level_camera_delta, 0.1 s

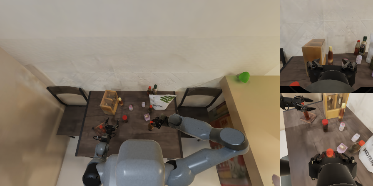R 76 1166 339, -49 85 20, 39 1 92, 26. L -269 1191 385, 13 29 95, 99 1 -14, 89. Camera 1394, -2 88 48, 100 2 0

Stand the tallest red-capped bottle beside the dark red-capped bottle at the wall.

R499489504502500501474
